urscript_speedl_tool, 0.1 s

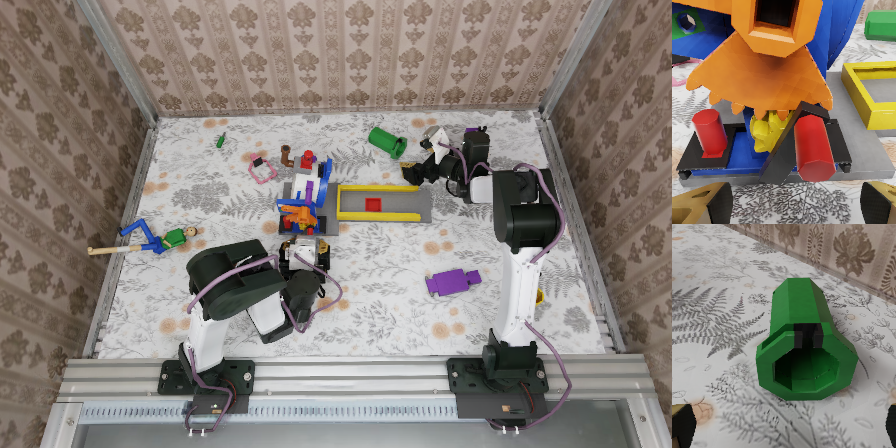R 177 893 703, -71 32 63, 66 0 75, 87. L -97 898 449, 7 19 98, 100 2 -7, 59. Camera 948, -3 87 49, 100 3 0

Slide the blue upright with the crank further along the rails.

speedl(in_tool([0.000, 0.000, 0.000, 0.00, 0.00, 0.00]), a=5) # right
rq_move(14) # right
speedl(in_tool([-0.001, 0.002, -0.006, 0.00, 0.01, -0.04]), a=5) # left
rq_move(92) # left
